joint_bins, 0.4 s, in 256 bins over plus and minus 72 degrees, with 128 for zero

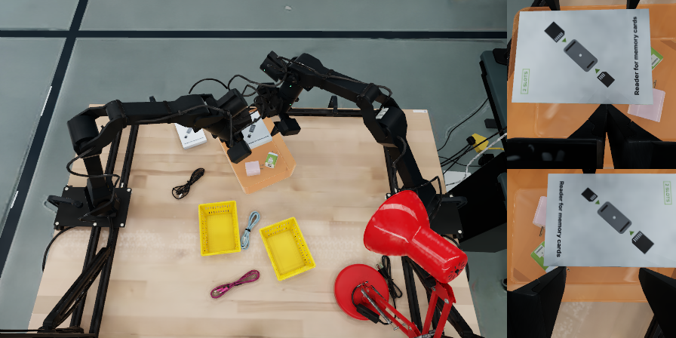R joints -37 133 120 -66 -22 -61, 257 -25 110, -18 38 -91, 90 43 1, 61. L joints 28 105 77 -34 0 1, 199 62 110, 20 -41 -89, -90 -44 0, 0. Camera -336 7 1023, 43 1 -90, 2 -100 0

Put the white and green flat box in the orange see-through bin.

128 135 122 141 128 128 197 131 133 117 142 129 130 0
